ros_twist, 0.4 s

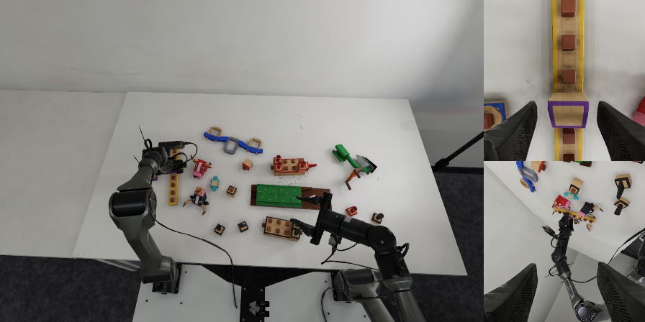R 169 -113 259, 45 77 -44, -85 23 -47, 60. L 393 346 34, 25 1 -97, 11 -99 2, 59. Camera -81 34 996, 48 3 -88, 4 -100 -1

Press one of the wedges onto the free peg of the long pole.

right_twist: {linear: {x: 0.000, y: 0.000, z: 0.000}, angular: {x: 0.00, y: 0.00, z: 0.00}}
right_gripper: {position: 0.060}
left_twist: {linear: {x: 0.000, y: 0.000, z: 0.003}, angular: {x: 0.00, y: 0.01, z: 0.00}}
left_gripper: {position: 0.000}
